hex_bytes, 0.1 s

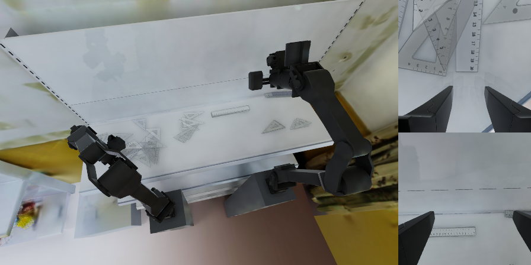R 256 475 511, -15 63 76, 98 0 18, 86. L -363 717 241, 2 100 -1, 80 -2 -61, 33. Camera 754, 0 87 48, 100 0 0

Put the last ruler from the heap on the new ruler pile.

8008008008008008000157F17FC8308008008009EC
